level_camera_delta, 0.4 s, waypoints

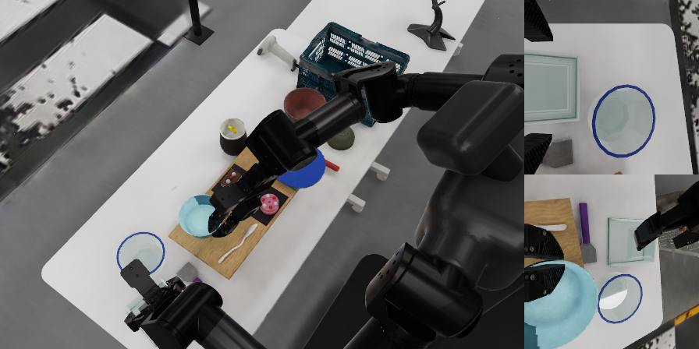R -119 1151 513, -52 82 -23, -63 -19 75, 5. L -280 1219 353, -37 85 37, 72 1 70, 102. Camera 1332, 0 86 51, 100 0 0

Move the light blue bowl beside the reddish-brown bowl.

R498489502500500501495 L500500500
